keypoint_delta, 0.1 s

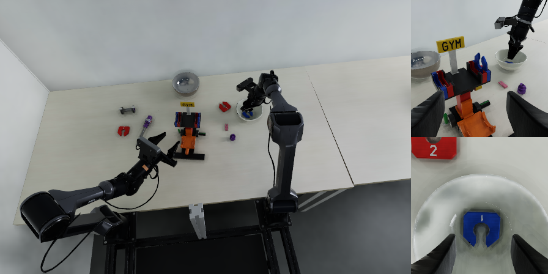R 204 933 663, -14 98 15, 78 2 63, 51. L -146 785 409, 54 23 81, 83 5 -56, 60. Camera 998, -1 88 47, 100 1 0

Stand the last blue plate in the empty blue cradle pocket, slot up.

R495516501497499497504499503 L500500500503500498496500503
